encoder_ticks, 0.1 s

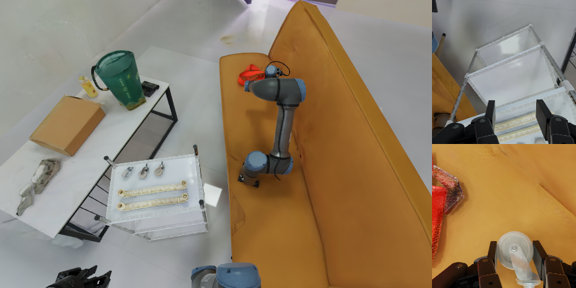R joints -162 -127 -94 -24 75 35, 41 -1162 58, -12 -48 -87, -94 34 -6, 40. L joints -65 -75 -76 -127 72 -69, 360 314 505, 3 -34 -94, 100 7 0, 45. Camera 36 181 1231, 18 -49 -85, -94 -34 0
205,607,981,1777,2904,2442,40,1309,1196,1187,603,2867,1265,45

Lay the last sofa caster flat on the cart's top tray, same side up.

294,652,971,1735,2941,2367,0,1309,1196,1187,603,2867,1265,44
